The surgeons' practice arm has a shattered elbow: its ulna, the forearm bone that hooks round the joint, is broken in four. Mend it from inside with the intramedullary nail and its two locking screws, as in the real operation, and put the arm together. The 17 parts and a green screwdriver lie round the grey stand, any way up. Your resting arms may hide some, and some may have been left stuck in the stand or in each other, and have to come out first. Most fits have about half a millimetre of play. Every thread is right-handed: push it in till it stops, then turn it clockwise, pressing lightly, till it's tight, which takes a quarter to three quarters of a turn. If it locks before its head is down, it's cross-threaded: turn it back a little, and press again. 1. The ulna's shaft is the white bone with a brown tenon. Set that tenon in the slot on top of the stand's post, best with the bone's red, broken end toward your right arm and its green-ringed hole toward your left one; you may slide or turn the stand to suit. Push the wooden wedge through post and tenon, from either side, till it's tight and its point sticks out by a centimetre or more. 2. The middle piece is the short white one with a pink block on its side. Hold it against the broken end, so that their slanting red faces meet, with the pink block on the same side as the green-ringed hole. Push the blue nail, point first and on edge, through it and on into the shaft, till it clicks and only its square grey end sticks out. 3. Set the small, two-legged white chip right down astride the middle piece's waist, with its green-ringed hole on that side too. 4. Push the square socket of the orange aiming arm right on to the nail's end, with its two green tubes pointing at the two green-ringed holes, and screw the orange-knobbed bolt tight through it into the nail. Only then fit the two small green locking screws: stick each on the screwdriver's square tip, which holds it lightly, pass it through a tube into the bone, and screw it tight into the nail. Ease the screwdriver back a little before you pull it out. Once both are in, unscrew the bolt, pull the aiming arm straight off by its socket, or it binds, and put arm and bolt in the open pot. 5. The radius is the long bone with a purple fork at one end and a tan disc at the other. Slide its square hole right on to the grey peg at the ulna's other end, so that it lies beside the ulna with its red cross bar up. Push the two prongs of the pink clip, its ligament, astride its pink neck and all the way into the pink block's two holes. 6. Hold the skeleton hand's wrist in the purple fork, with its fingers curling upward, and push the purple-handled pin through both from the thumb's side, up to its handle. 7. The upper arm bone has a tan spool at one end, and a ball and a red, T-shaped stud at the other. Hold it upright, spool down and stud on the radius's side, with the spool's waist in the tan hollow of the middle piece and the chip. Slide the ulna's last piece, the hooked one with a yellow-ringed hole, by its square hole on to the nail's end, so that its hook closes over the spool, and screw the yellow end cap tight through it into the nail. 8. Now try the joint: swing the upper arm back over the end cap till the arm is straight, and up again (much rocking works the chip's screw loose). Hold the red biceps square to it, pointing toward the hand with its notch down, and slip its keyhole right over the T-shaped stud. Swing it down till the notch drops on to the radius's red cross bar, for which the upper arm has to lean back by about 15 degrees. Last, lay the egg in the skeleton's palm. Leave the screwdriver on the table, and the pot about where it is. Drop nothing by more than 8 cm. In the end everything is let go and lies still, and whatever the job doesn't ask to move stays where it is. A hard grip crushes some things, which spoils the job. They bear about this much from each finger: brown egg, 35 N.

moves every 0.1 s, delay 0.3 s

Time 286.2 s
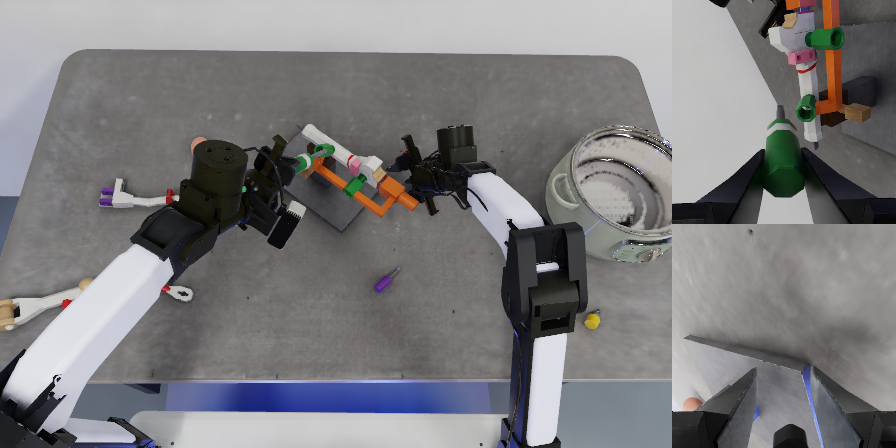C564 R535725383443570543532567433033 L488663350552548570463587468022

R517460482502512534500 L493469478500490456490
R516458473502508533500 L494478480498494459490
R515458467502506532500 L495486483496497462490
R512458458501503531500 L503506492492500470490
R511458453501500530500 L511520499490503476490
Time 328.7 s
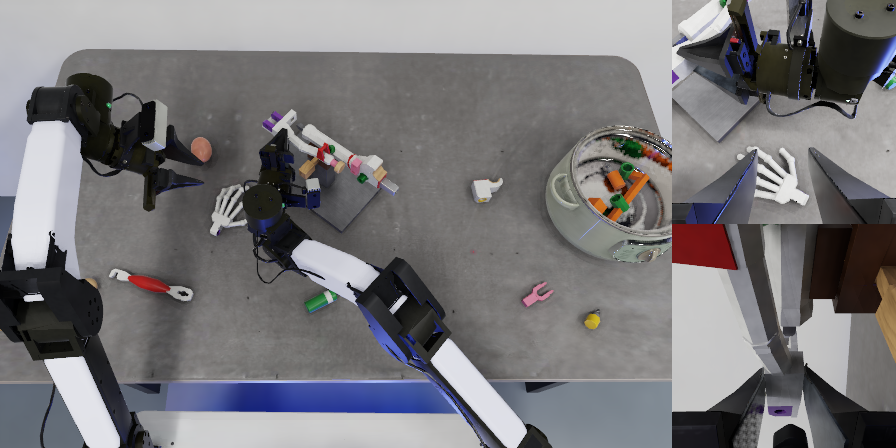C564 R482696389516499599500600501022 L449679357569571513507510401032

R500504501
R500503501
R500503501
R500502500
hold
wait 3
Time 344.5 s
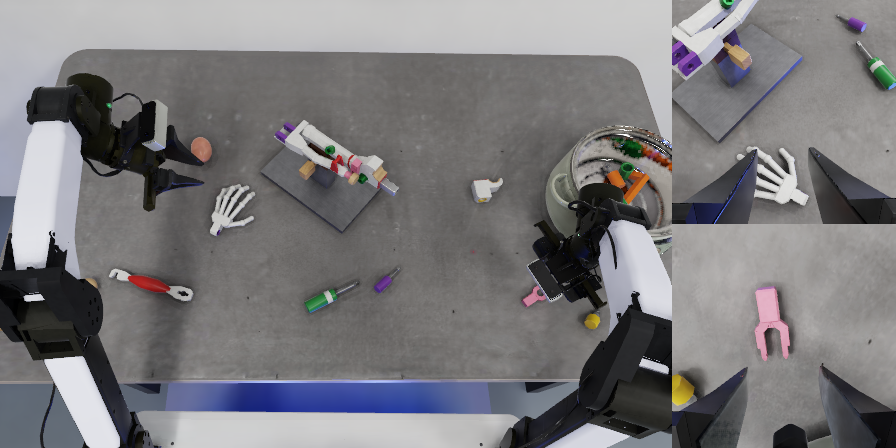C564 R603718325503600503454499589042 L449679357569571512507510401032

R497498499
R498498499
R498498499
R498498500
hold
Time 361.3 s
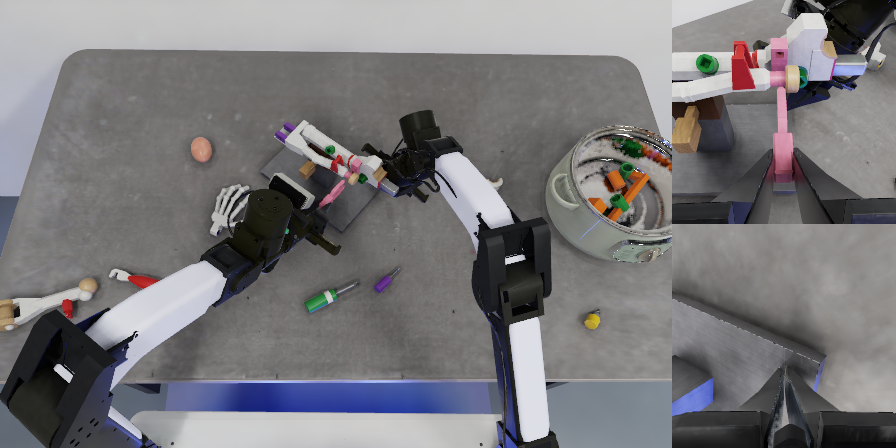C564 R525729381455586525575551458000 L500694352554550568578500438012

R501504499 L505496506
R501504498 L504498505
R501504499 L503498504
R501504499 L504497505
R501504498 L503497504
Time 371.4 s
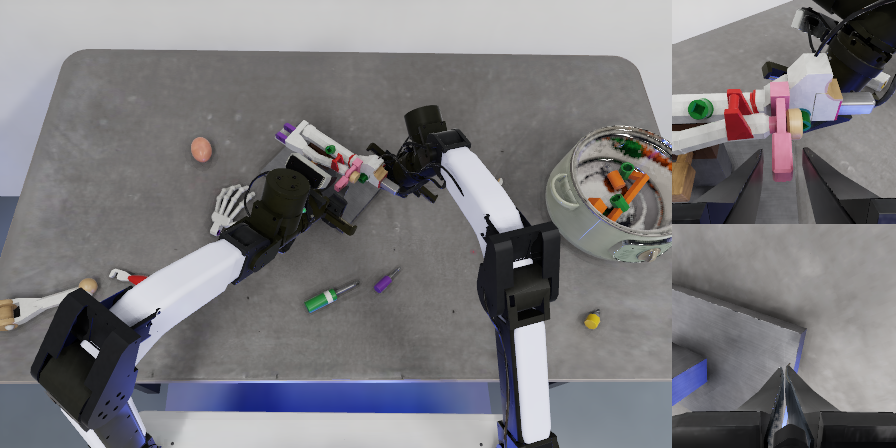C564 R528725378460589521577545455000 L506691359555548568578500437025

R498486506503500503500 L474512498496503510528
R498491504502500502500 L475514499496503512518
R499495502 L475514499496504512527
R499497501 L474512499496504511519
L470514502494502508521
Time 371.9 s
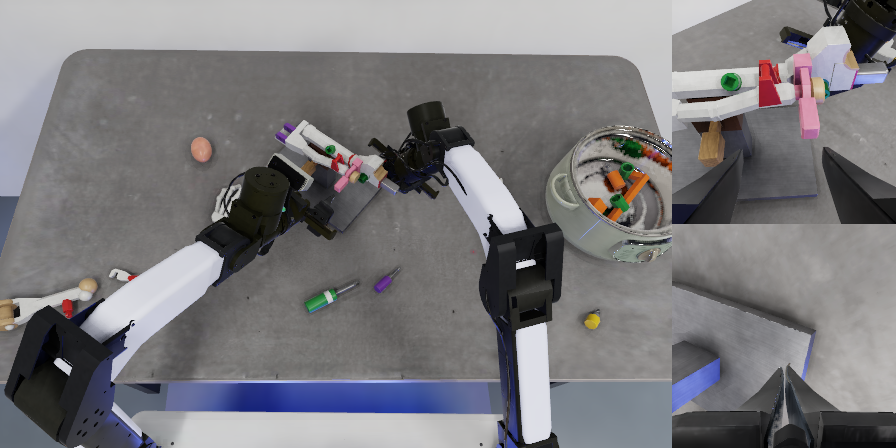C564 R528722379458588523576548457000 L496692357550556566577506436054

L466516505493499507511
L476513503495499504506
L477515503494498502500
L474517504493497501500
L465521506491494501500
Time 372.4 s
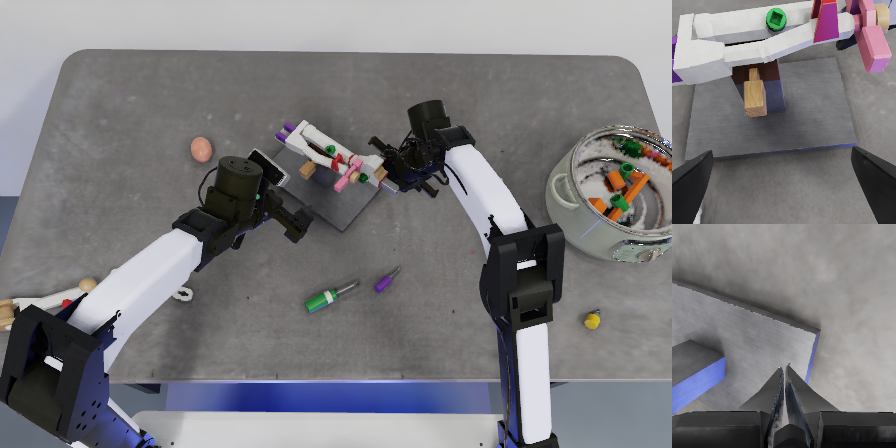C564 R528721379457587524576549457000 L483697359543567561575511435086

L477515503493496501500
L478514501493496499500
L474515502493495498500
L465518504491493499500
L474515500493495499500
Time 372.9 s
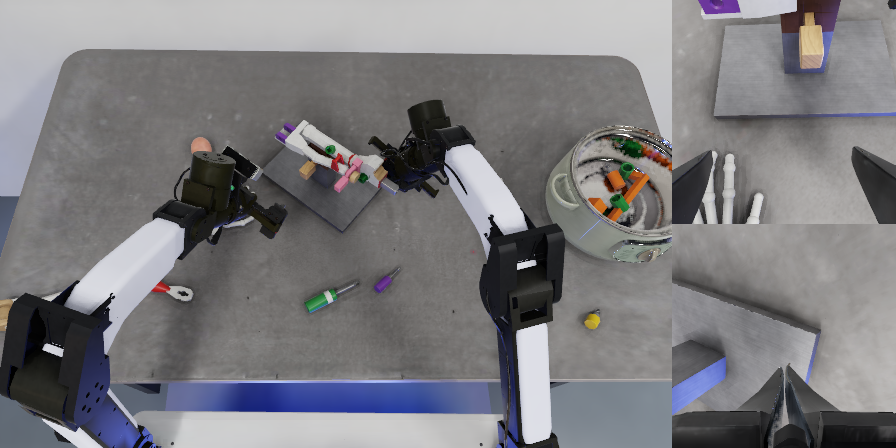C564 R528721379457587524576549457000 L471704362538573557580506440086

L478513498493496499500
L480511498494496498500
L479513498493496498500
L482510498495496498500
L487508497496497498500
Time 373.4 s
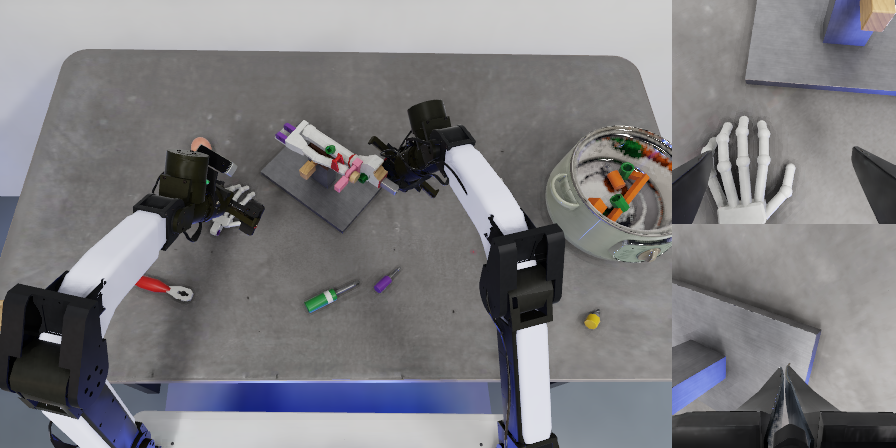C564 R528721379457587524576549457000 L459710363534577553585500447086

L491506497497498499500
L492507496496499499500
L493506496496499499500
L493506496497499499500
L493504498497499499500
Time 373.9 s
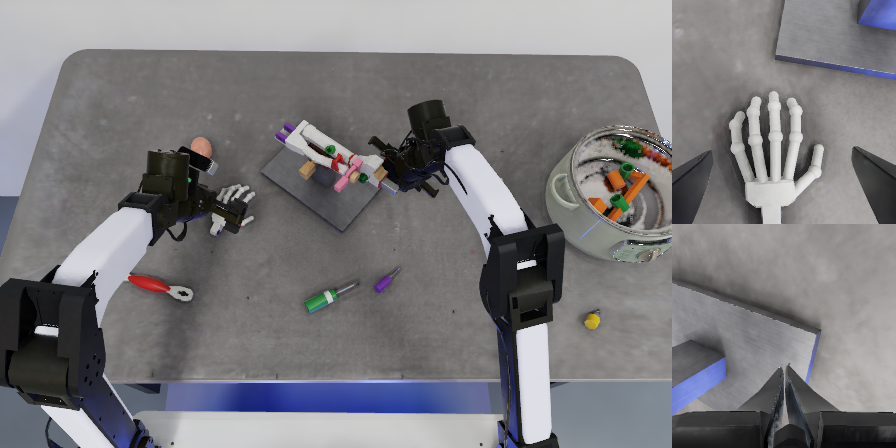C564 R528721379457587524576549457000 L452713364532580551588496452086

L493504498497499499500
L493504497497499499500
L496503497
L499502497
L500501497
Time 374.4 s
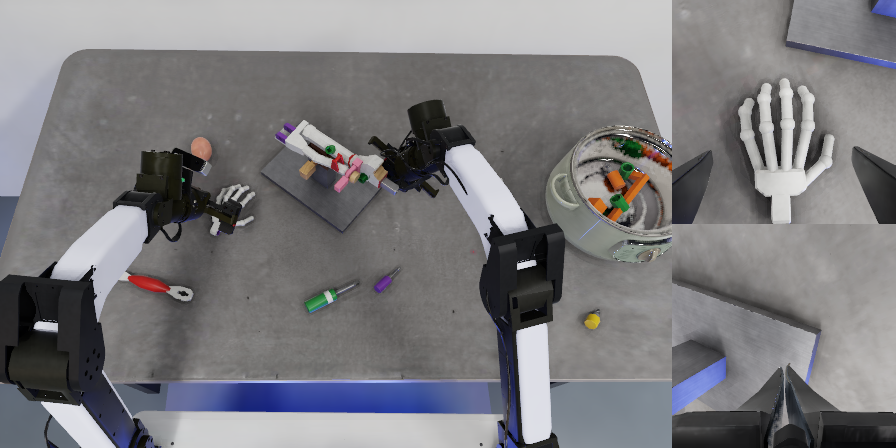C564 R528721379457587524576549457000 L449715364531581549589493455086

L500501497
L500501497
L500501497
L500501498
hold
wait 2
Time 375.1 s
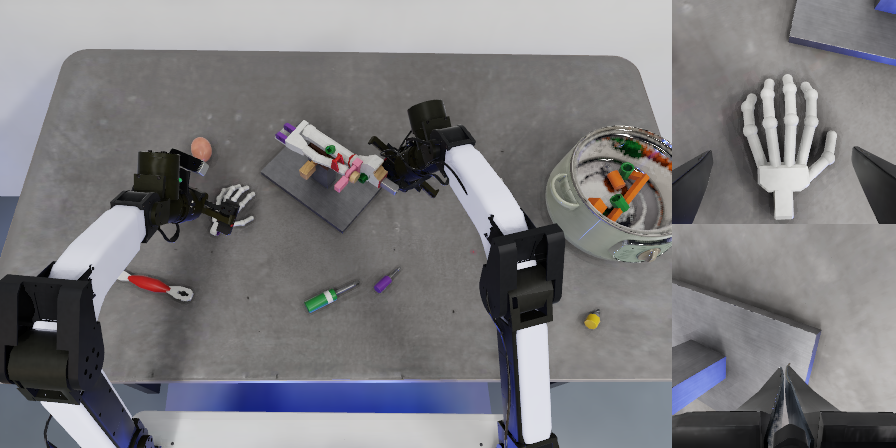C564 R528721379457587524576549457000 L448716363532582549589492455086

hold
L502504502
L504508505
L505515510
L506516513
L506513513
L504507509
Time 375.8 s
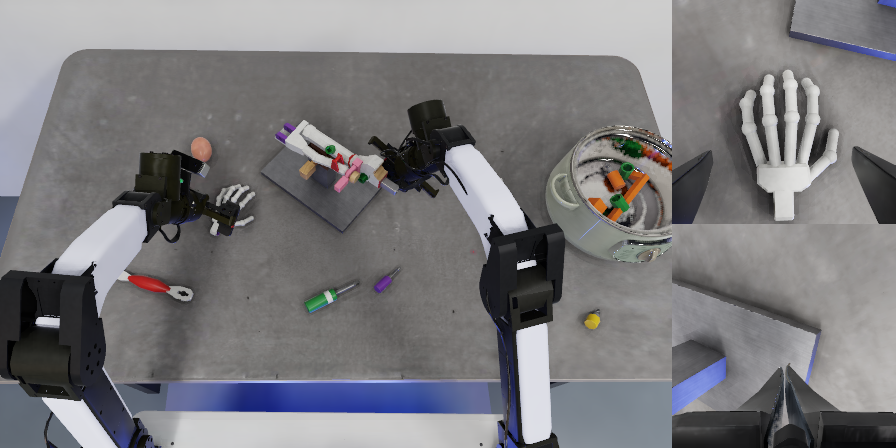C564 R528721379457587524576549457000 L448718364532582547589492455086

L503505508
L503506508
L503507508
L503506507
L502505507
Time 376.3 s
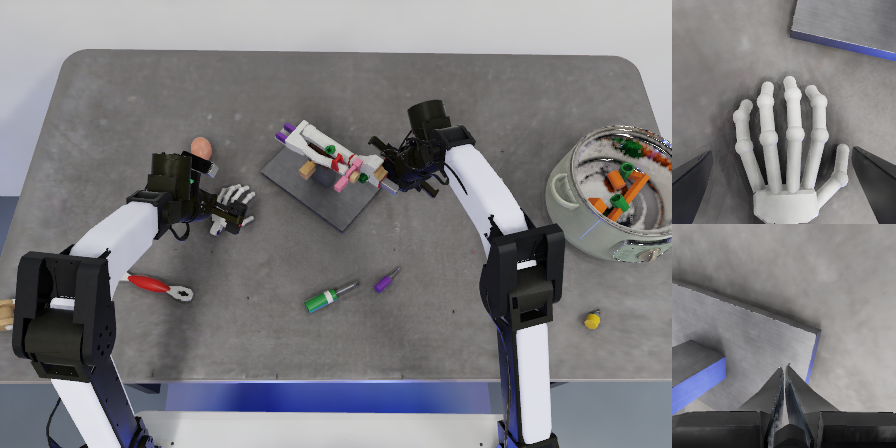C564 R528721379457587524576549457000 L450724367532582547589491455086

L501503505
L501503505
L502503506
L502503505501499500460
L501501503501499500460
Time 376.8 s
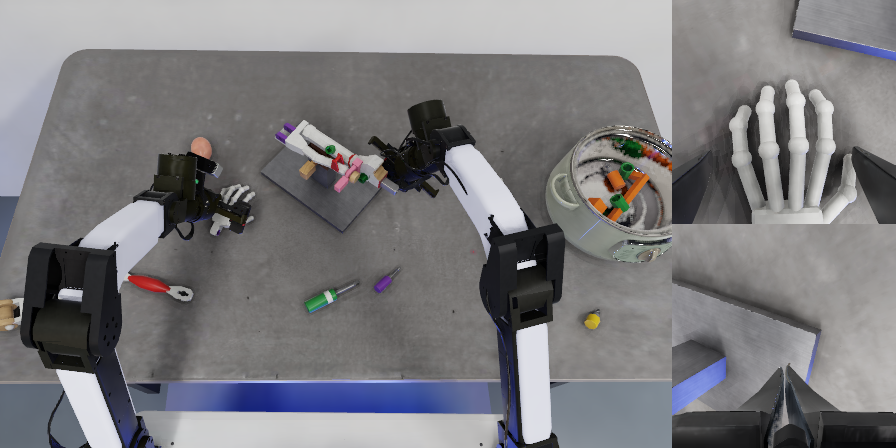C564 R528721379457587524576549457000 L451727369532582547589491455086

L500500503501499500460
L500500502501499500460
L500500502501499500460
L500500502501499501460
hold
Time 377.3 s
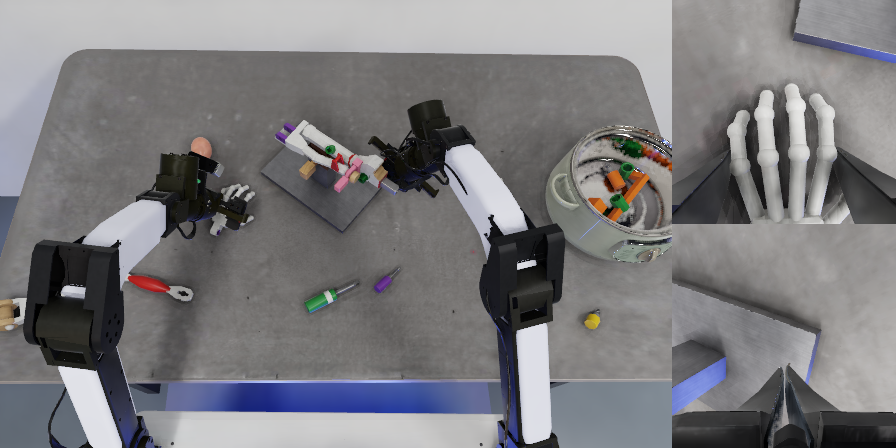C564 R528721379457587524576549457000 L452728370532582548589491455063

hold
hold
hold
hold
hold
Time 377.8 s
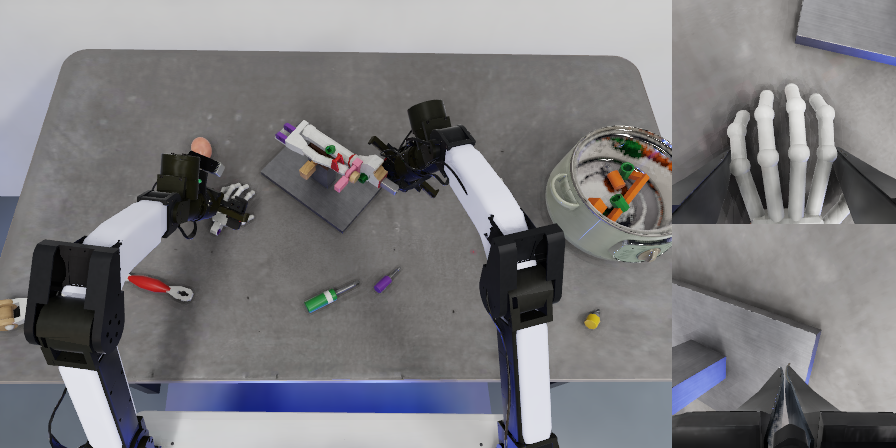C564 R528721379457587524576549457000 L452727370531581549589492456063

R502493504504501501514 L500496500
R504485508507502502507 L500491500
R508468514514504503518 L505480501502498495490
R512457517519505503513 L510468503504495490490
R514446518524506504526 L520456505508492480490
R516441517526507505518 L527451505511489472490
R514442510525507506518 L532444501511489465490
R511442505525506507509 L534438497511491461490
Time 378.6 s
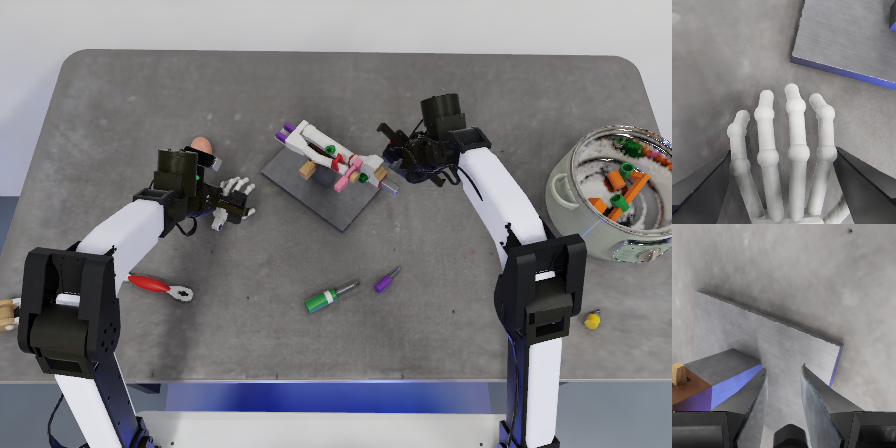C564 R530707384455579542572560464023 L454721370534578553591487460063

R497450492521500509505 L532435491509495460490
R486455483518495511500 L530436486508498461490
R472464470514489513500 L530437485505502462490
R463469461512485514500 L531438486504505463490
R462472454511482514500 L535440493503510464490
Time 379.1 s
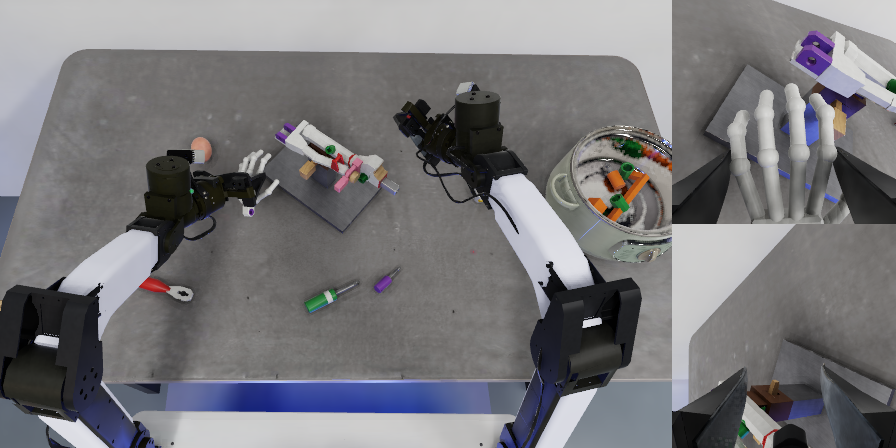C564 R534681384452553570563576485044 L467698368558544568578446468063

R465474451511482514500 L539441498502513465490
R470476447511482513500 L542443498500517466490
R472477445510482512500 L543444494499520466490
R477480445510482511500 L540450486497524470490
R481483446509483510500 L536457479497526473490
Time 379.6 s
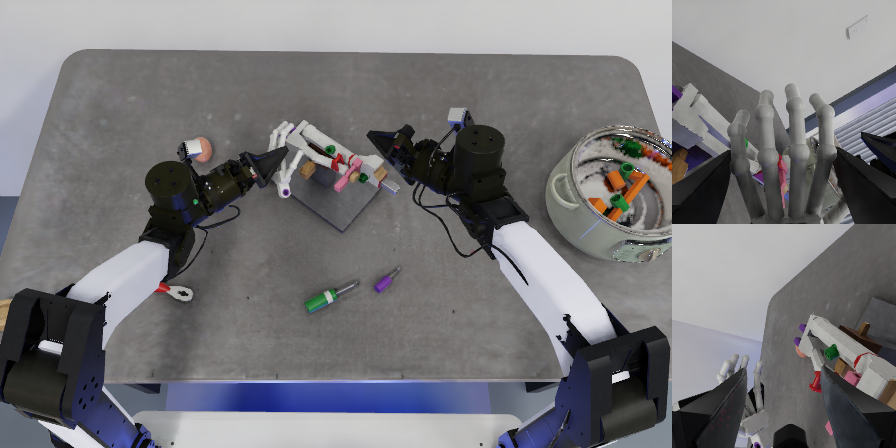C564 R519669365427528563545588513044 L483674365579503561534414461063

R488488459507487507500 L526468480497521481490
R492491470505490505500 L517479483498516487490
R496497484503495502500 L507487491499509493490
R498500492501497501500 L502494496500504497490
R499501497 L500497499
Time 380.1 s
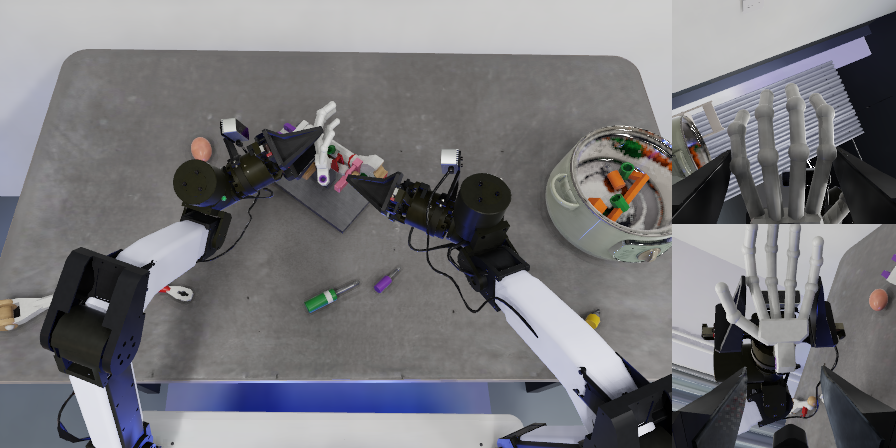C564 R509661343411509546526590534044 L500657360589471534484408463063

R500501498 L500498499
L500498499
L500498500
L500498500
hold
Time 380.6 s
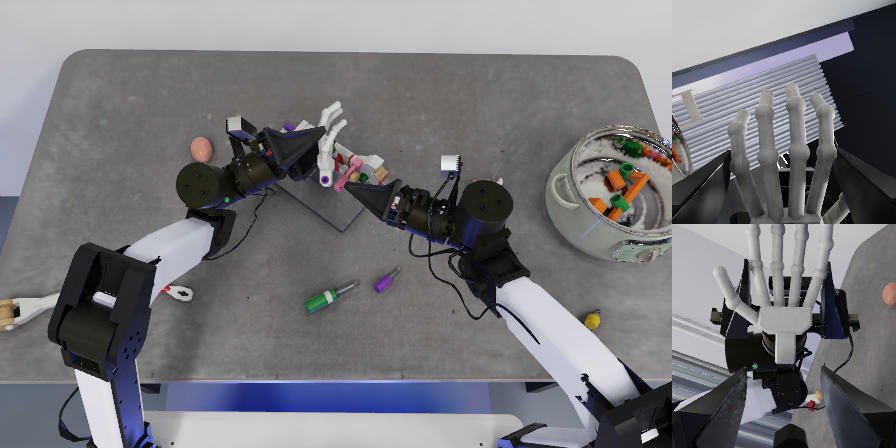C564 R509660340410507543524590536044 L501655358590467529478409465063

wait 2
R496500502
R492500504
R487499507499499500500
R486497509
R487498508499499500500
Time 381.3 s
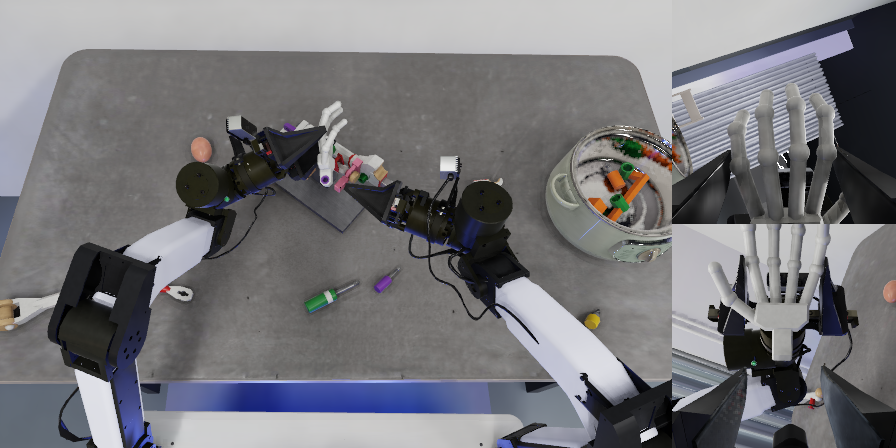C564 R508661340409507542523590536044 L501655358590467529478409465063

R491499505
R492498504
R492498504
R492499504
R492499504
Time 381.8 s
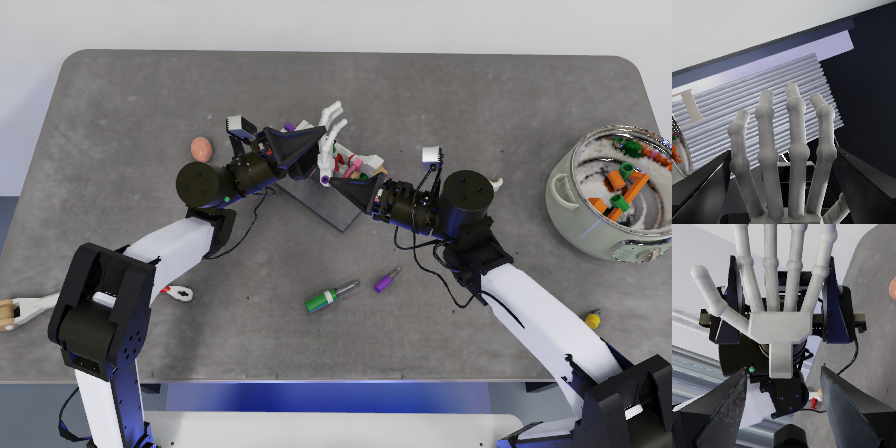C564 R503661343409507540523591535044 L501655358590467529478409465063

R494498504
R495498503
R495498503
R496499502500500500460
R498499502500500500460
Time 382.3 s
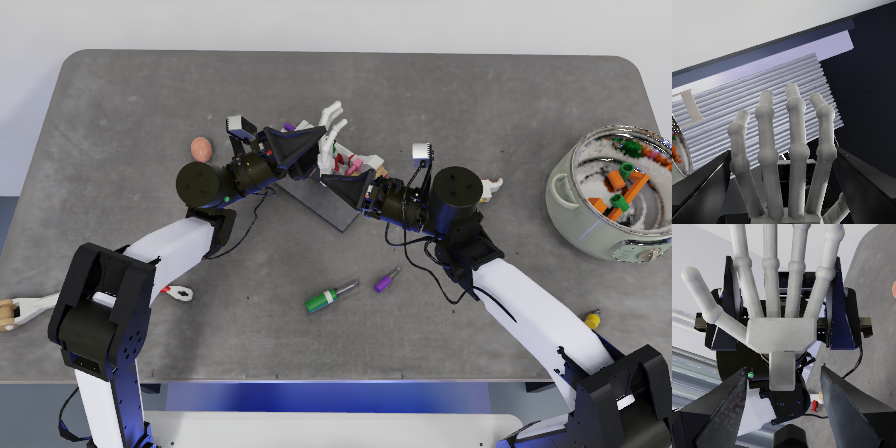C564 R500661344409508540523591535044 L501655358590467529478409465063

R499498501500500500469
R499499501500500500486
R499499501500500500486
R499499502500500500486
hold
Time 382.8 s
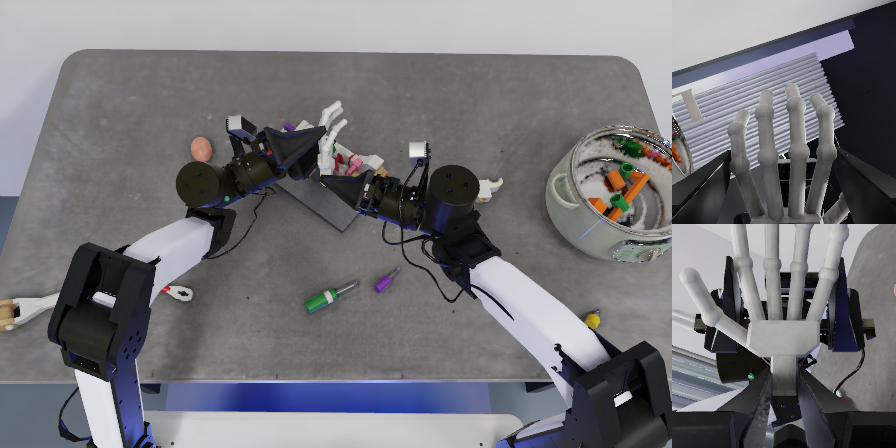C564 R499661344408508539523591535015 L501655358590467529478409465063

hold
hold
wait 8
L501500499500500500514
L501500499500500500514
L501500499500500500512
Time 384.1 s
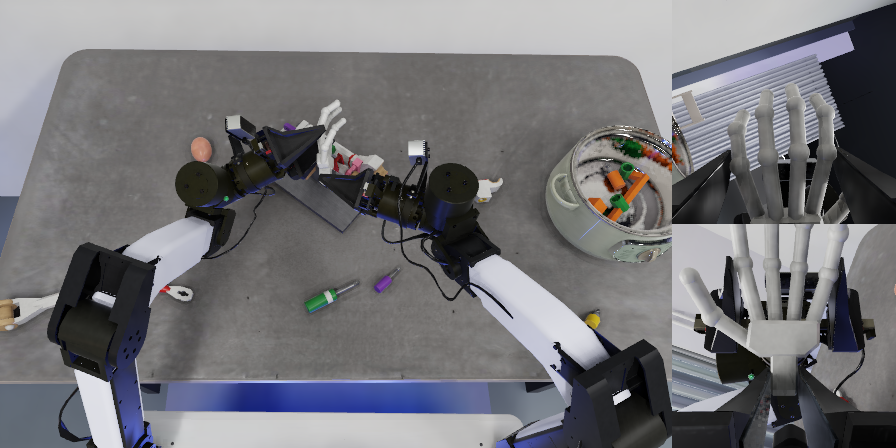C564 R499661345408508539523591535015 L500655359590467529478409465063

R500499498 L498502503
R500499498 L497503503
R500499498 L498503503
L499502502
L495503500
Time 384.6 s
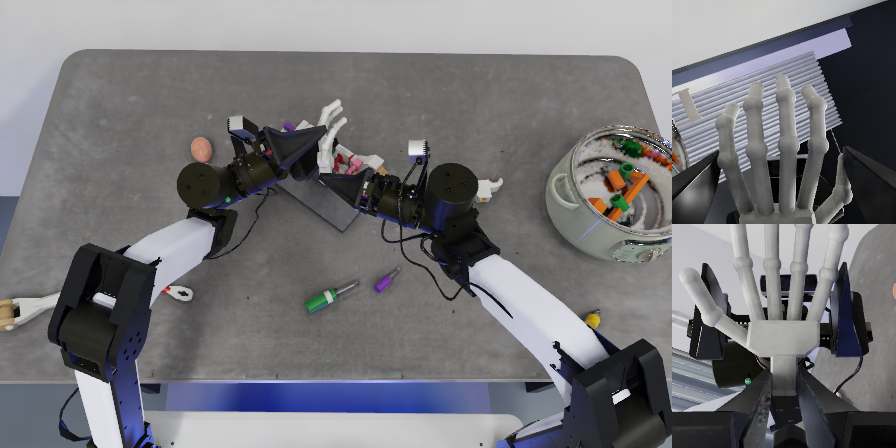C564 R499661345409508540523591535015 L501654358590466528477409464075

L492504499
L489504497
L489503495
L490502494
L492502495
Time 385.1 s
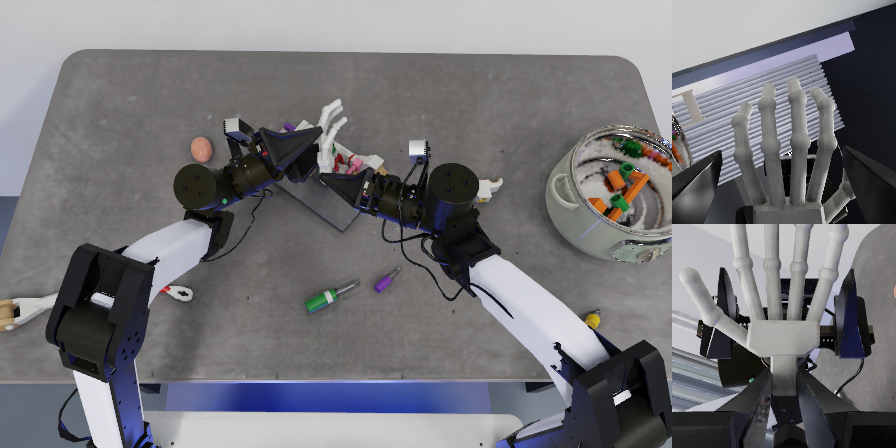C564 R499661345409507540523591535015 L499656358590467530478409465075

L494501496
L494501497
L493502497
L493502496
L496501497
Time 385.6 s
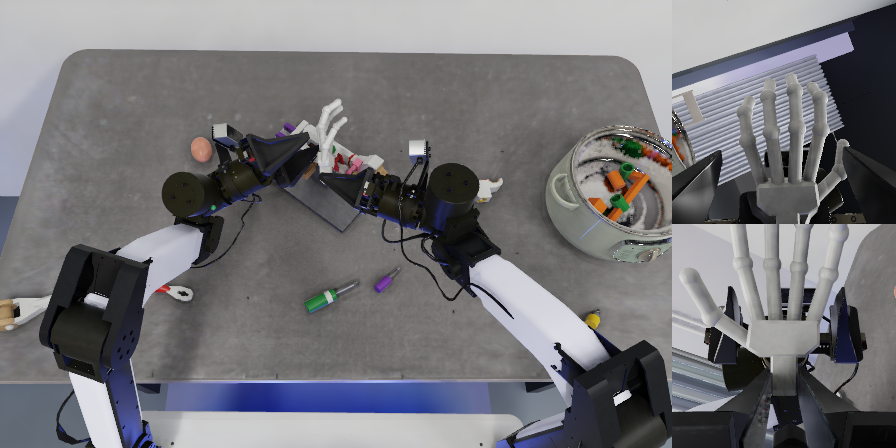C564 R499661345409507540523591535015 L495657357590467530478409465075

L499499497
L500499498
hold
hold
hold
